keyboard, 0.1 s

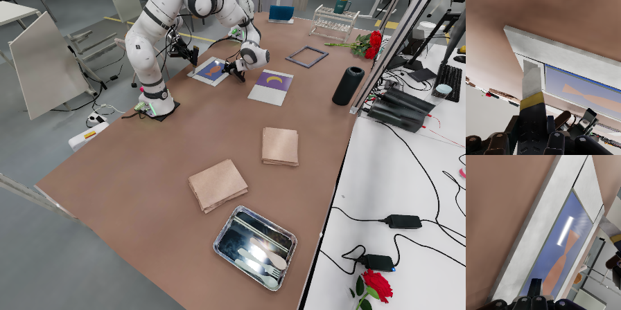R -76 744 1273, -78 48 40, -58 -79 -19, 0. L -273 682 1293, 64 43 -63, 51 37 77, 32. Camera 767, -1 80 59, 100 1 0

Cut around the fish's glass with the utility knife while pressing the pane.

L> x32
